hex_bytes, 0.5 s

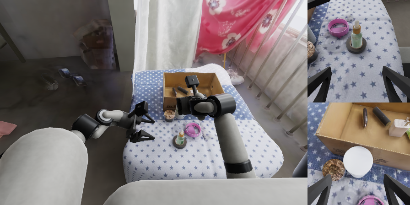R 143 472 456, -16 70 70, 98 1 22, 70. L -5 497 341, 86 50 0, 0 0 -100, 74. Base. Camera 597, 0 71 70, 100 -1 0

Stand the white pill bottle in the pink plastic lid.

82284F8167AB80F7F83608008008008008008002A5800800800
